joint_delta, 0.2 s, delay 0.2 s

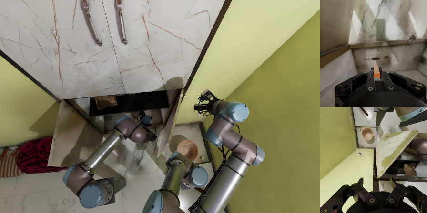R joints 46 -126 110 -95 -70 -41, 380 -366 613, 49 1 -87, -2 100 0, 87. L joints 43 3 69 -178 -75 -40, 637 -64 -256, 38 -1 -92, 6 100 1, 20. Camera 75 6 1399, 38 -14 -92, -16 -98 9

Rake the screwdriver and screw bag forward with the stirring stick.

R500500500500500500501 L494476519543489576480
